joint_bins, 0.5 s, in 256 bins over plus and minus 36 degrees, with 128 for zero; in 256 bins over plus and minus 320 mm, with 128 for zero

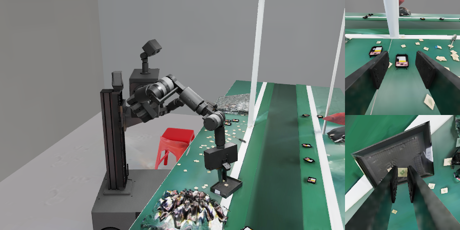R joints 36 42 83 59 -24 51 29, 471 -674 51, 10 -7 -99, -88 -47 -6, 14. L joints -95 -94 145 -118 32 68 -32, 596 144 63, 85 -31 -42, -34 -94 1, 42. Torso joints 445. Base. Head -21 47. Camera 229 -1918 824, 1 94 -34, 100 -1 0

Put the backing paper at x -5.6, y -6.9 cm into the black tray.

115 128 134 113 134 132 122 0 128 128 128 128 128 128 128 121 128 128 128 128 128 128
